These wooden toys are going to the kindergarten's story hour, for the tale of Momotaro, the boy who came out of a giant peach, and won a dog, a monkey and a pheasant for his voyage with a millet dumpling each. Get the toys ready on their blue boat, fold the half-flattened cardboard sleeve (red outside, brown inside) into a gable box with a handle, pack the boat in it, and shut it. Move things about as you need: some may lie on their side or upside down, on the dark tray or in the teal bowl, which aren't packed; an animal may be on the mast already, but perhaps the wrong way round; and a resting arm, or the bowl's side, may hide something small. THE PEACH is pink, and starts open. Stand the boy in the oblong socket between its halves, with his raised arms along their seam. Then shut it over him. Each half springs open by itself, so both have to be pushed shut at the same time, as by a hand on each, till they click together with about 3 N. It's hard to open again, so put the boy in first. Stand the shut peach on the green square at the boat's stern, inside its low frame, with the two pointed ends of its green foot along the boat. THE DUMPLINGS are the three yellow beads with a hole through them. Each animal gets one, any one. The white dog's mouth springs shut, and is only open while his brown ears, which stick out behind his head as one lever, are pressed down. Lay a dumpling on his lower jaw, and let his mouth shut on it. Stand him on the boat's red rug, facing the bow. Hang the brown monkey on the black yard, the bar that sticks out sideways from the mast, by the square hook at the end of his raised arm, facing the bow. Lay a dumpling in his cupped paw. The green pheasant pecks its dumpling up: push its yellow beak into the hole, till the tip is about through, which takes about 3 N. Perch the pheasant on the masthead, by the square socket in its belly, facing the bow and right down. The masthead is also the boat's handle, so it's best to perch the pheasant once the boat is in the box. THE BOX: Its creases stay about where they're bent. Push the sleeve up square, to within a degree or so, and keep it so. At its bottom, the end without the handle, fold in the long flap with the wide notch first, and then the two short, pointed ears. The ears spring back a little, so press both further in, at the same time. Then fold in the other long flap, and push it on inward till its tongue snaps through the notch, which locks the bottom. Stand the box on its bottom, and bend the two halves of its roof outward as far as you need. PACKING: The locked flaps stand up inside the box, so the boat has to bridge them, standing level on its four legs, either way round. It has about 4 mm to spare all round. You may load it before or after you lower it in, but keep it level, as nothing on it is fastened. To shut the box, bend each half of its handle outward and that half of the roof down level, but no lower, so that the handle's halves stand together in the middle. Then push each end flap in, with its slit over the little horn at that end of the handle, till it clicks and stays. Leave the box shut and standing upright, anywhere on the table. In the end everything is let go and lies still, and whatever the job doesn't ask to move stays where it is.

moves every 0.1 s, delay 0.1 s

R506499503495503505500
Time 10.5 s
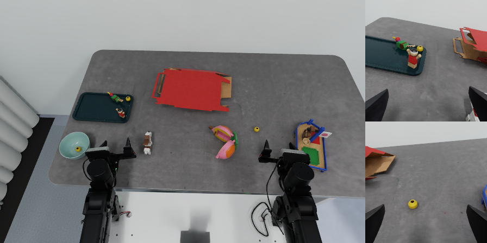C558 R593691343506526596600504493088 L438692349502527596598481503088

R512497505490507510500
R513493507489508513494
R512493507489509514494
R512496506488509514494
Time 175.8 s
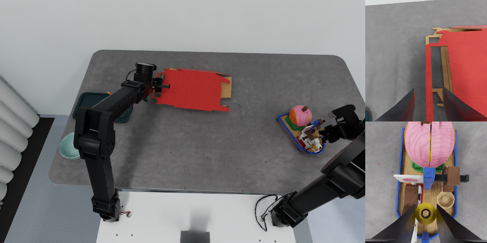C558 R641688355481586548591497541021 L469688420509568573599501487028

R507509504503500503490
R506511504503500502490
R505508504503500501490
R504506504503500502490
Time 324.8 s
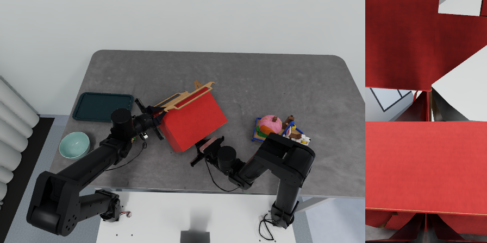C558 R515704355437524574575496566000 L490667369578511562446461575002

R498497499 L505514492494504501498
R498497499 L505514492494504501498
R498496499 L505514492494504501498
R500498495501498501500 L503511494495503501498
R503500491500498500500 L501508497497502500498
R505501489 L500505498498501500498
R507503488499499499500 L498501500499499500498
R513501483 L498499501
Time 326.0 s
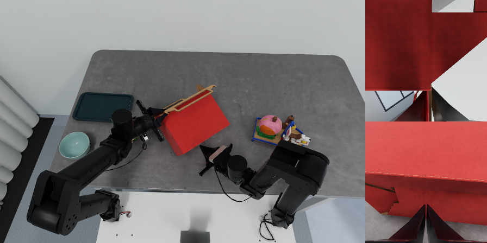C558 R524703344435524572574496567000 L490669368579513560448464577002

R533492502494510494507 L496494504503497500498
R532499506492510491500 L496494505503497500498
R535508504489511489500 L496494505503497500498
R537506504488511489500 L496494505503497500498
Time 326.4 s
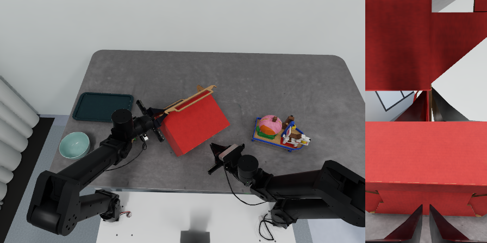C558 R535697345446531578581496558006 L490669367579513560448464577002

R532505504490510491500 L496494505503497500498
R532506503489510491507 L496494505503497500498
R536503504488511491507 L496494505503497500498
R531501503490510493505 L496494505503497500498
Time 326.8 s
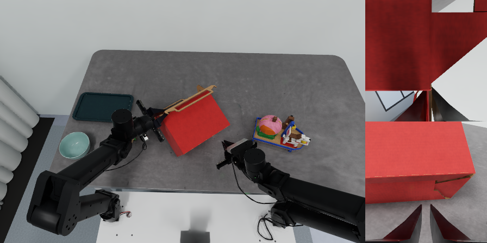C558 R547694347461543581589495546011 L490669367579513560448464577002

R531502502489510493506 L497495505503497500498
R535500503488511494505 L497495504503498500498
R530498503490510496500 L497494504503498500498
R529500501489509496505 L497494504503498500498
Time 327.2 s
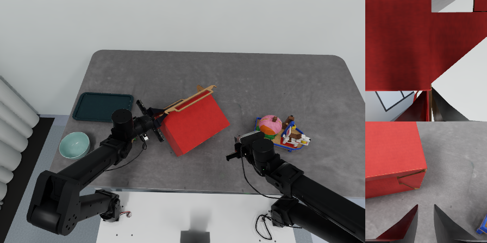C558 R559691349476554580594493533016 L490669367579513560448463577002

R532498502488510496505 L497495504502497499498
R527497502490509497500 L497495504502497499498
R527499501490509498505 L497494504502498499498
R532498502488511498505 L497494504503498500498
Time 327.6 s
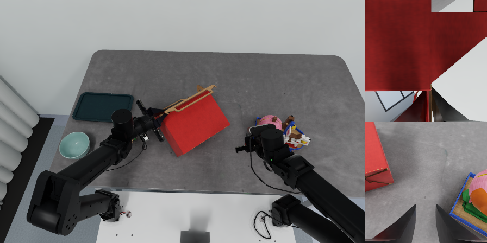C558 R570689351488564576598494521022 L490669367579513560448463577002

R527497502490509498500 L497494504503498500498
R526497501490509499505 L497495504502497500498
R530497502488510499505 L497494504502498499498
R526497502490509499500 L497494504502498499498
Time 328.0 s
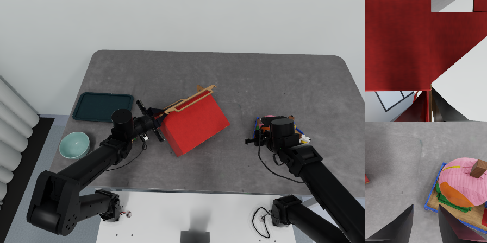C558 R582685353501573568600494505028 L490669367579513560448463577002

R526497501490508500505 L497494504502498499498
R530496502488510501505 L497494504503498500498
R525496502490508501500 L497494504503498500498
R523498500490508501505 L497494504503498499498
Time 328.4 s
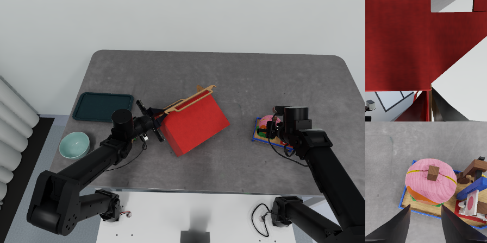C558 R592682355509580559600495492032 L490669368579513560448463577002

R524497500490509502500 L497494504502498499498
R524496501491509502500 L497494504502498499498
R513500499494505501500 L497494504502498499498
R509501498494503501500 L497494504502498499498
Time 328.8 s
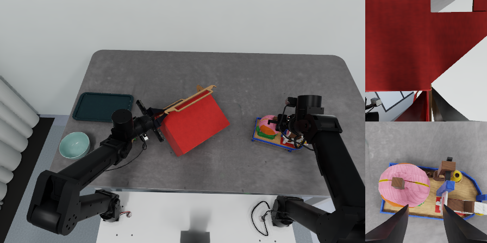C558 R601679356514585550598495481036 L490669368579513560448463577002

R511500499494504502500 L497494503502498500498
R511499500495504502500 L497494503503498500498
R508500499495503502500 L498494504503498499498
R506501498496503502500 L498494504503498499498
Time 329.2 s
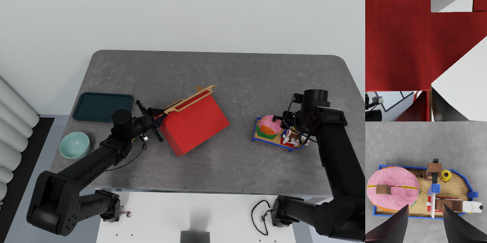C558 R605678356515588545597496475036 L490669368579513560448463577002

R506501498496502501500 L498494504503498499498
R505501499496502501500 L497494503502498500498
R505501499496502501500 L497494503502498500498
R505501498497502501500 L498494504502498499498
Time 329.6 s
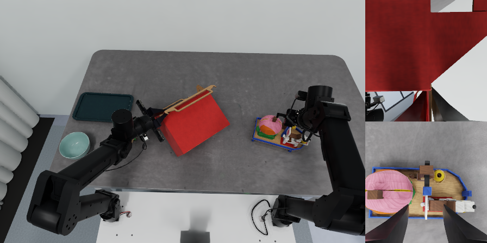C558 R608677357516589542596496472036 L490669368579513560448463577002

R502502498497501501500 L498494504503498499498
R499503498 L498494504503498499498
R498503498 L498494503503498500498
R498502498 L497494503503498500498
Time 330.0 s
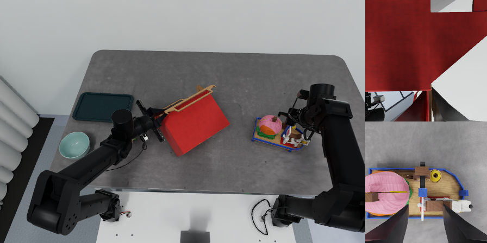C558 R609677357517590541596495471036 L490669368579513560448463577002

R498502498 L497494503502498500498
R498503498 L497494504502498499498
R498503498 L497494504502498499498
R498503498 L498494504502498499498
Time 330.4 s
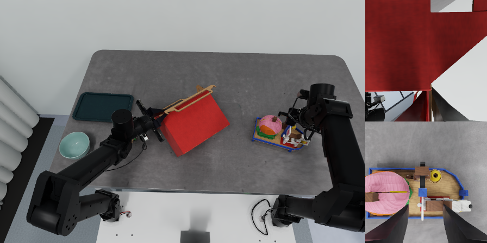C558 R609677357517590541596495471036 L490669368579513560447463577002

R498503498 L498494504503498499498
R498503498 L498494504503498499498
R498503498 L498494503503498500498
R498503498 L498494503502498500498
R498503498 L497494503502498500498
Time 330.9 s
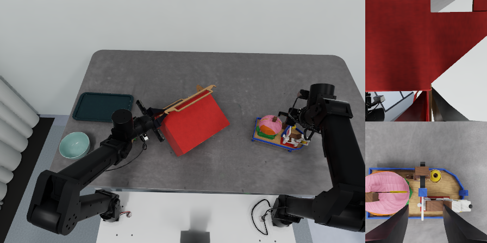C558 R609677357517590541596495471036 L490669368579513560447463577002

R498502498 L497494503502498499498
R499501499 L498494504502498499498
R499501499 L498494504503498499498
L498494504503498499498
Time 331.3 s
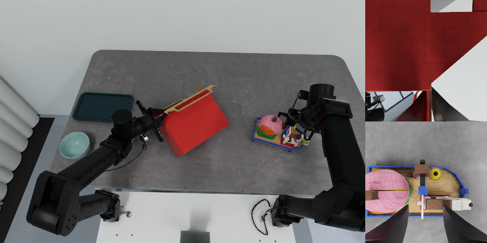C558 R608677357516590540596495471036 L490669368579513560447463577002

L498494504503498500498
L497494503502498500498
L497494503
L498494503502498499498
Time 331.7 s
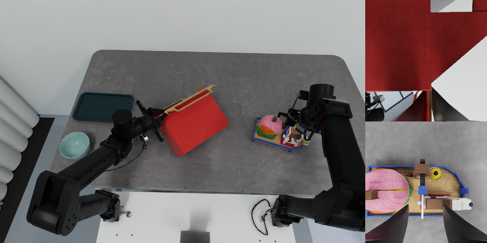C558 R608677356516590540596495471036 L490669368579513560447463577002

L498494504503498499498
L498494504503498499498
L498494504503498499498
L497494503502498499498
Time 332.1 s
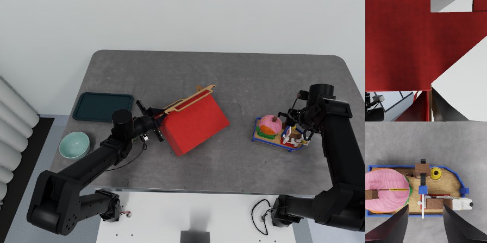C558 R608677356516590540596496471036 L490669368579513560447463577002

L498494503
R502512506 L505492493506499502498
R503525512501499501500 L511490484509500504498
R504527516501499500496 L514490479511501506498
R505522516 L514492479511500507498
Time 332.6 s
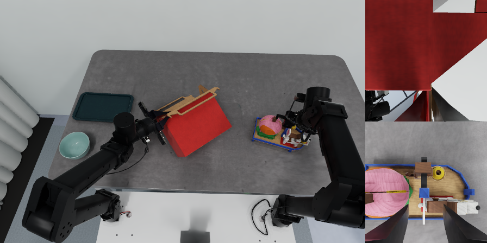C558 R609685359515591538596497472035 L494667362579511560451455574002

R505514513 L513494480512499508498
R504509509 L512495481512498508498
R503504506 L512496482512498508498
R502501504 L512497482511498509498
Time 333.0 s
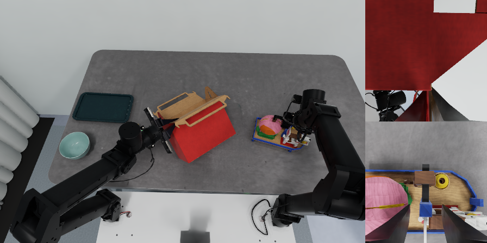C558 R609689362515591540596497472033 L500665353579509560456439567002

R502500502501500500468 L512499483511497509498
R502500502501500500468 L511500483512497509498
R502500502501500500482 L510501483512497508498
R501500502501500499490 L511502483512497508498
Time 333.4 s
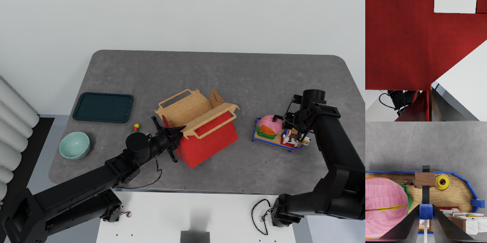C558 R609690362514591540596497472012 L506664345579508561464426556002

R502500502501500499490 L511503483512497508498
R502500502501500499490 L511504483512497509498
R501500502 L511505484511497509498
R501500502 L511506484512497508498
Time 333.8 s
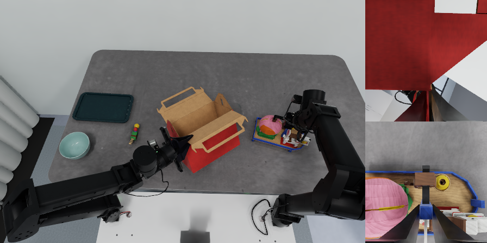C558 R609690362514590540596497472012 L512666336579507562473415545002

R502500502 L510507485512496508498
R502500502 L509508486512496508498
R502492502 L509509487512496509498
R502485502 L508509487513495509498
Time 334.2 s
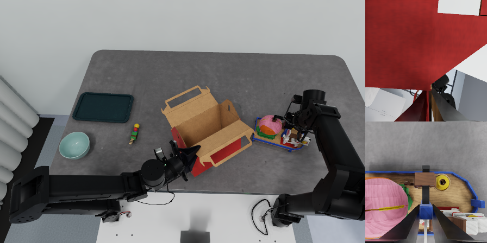C558 R609690362514591540596497472012 L518669328579506561482407532002

R501479502 L507509488513495508498
R501475505 L506509490513495507498
R502480508504499499490 L502504497509494505498
R502487508504499499490 L501502498507495504498
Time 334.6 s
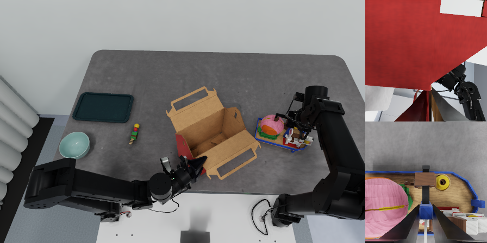C558 R610684360515592537596496472012 L522674321578505562492402518002

R501492507504499500490 L501502497507495503498
R501492508504500500490 L503502496507496502498
R501491509505500500490 L501500498507496501498
R501491508505500500490 L500499498506497501498
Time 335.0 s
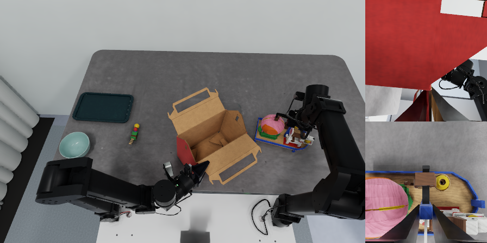C558 R610684360515592536596495472012 L524677319577504564497401510002

R501491509505500500490 L501499498505498501498
R501491509505500500490 L500499499503498500498
R501491509505500500490 L500500499503498500498
R501491509505500500490 L501501499503498501498
